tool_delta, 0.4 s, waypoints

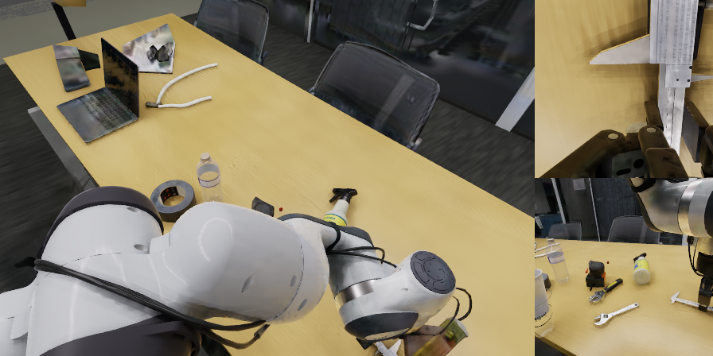R 245 789 217, 0 100 0, -84 0 -54, 16. Camera 805, 0 75 67, 100 0 0

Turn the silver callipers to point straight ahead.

R509486456500500525484
